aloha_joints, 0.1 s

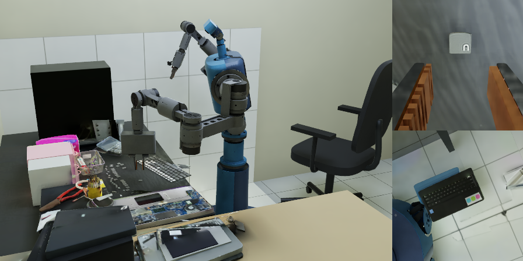R joints -123 8 115 -79 112 25, 324 -487 259, 36 7 -93, -6 -99 -9, 68. L joints -14 42 -99 -92 91 39, 428 353 67, 0 0 -100, -100 1 0, 23. Base. Camera 208 1979 819, -1 -94 -34, -100 1 0
[-0.238, 0.740, -1.722, -1.599, 1.594, 0.685, 0.34, -2.139, 0.148, 2.010, -1.372, 1.960, 0.435, 1.00, 0.000, 0.000, 0.000]

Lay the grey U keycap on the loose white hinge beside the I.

[-0.228, 0.742, -1.721, -1.594, 1.590, 0.686, 0.32, -2.139, 0.148, 2.010, -1.372, 1.960, 0.435, 1.00, 0.000, 0.000, 0.000]
